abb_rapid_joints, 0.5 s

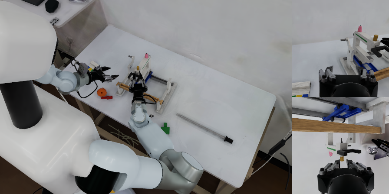R joints -27 58 -51 86 -138 -24 -26, 559 53 179, 82 57 0, -57 82 0, 22. L joints -4 -30 87 -105 -80 -17 -34, 536 198 119, 83 -24 -50, -27 -96 0, 72. Camera -99 -422 1183, 46 30 -84, 52 -85 -2
T_ROB_R: MoveAbsJ [-27.5,57.8,-51.0,86.0,-138.4,-24.4,-26.4], vmax, fine, tool0;
T_ROB_R: g_MoveTo 22.4;
T_ROB_L: MoveAbsJ [-3.7,-29.6,86.7,-105.4,-80.1,-17.4,-34.0], vmax, fine, tool0;
T_ROB_L: g_MoveTo 72.3;

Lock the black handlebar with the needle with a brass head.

T_ROB_R: MoveAbsJ [-29.6,55.9,-49.5,88.2,-139.8,-24.1,-26.2], vmax, fine, tool0;
T_ROB_R: g_MoveTo 23.1;
T_ROB_L: g_MoveTo 71.6;
